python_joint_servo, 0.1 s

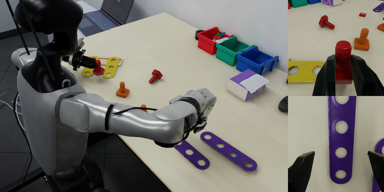R joints -80 -75 83 8 28 18 67, 292 -207 66, -1 24 -97, 100 -1 -1, 72. L joints -10 68 -21 40 -69 -24 -73, 272 290 80, 65 -73 -24, -75 -67 1, 20. Camera -188 -595 708, 49 61 -63, 78 -63 0
right.servo_j([-1.397, -1.305, 1.443, 0.131, 0.484, 0.317, 1.175])
right.gripper.move(0.072)
left.servo_j([-0.174, 1.193, -0.361, 0.707, -1.211, -0.422, -1.269])
left.gripper.move(0.020)

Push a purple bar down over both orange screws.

right.servo_j([-1.378, -1.283, 1.445, 0.152, 0.478, 0.305, 1.163])
left.gripper.move(0.000)
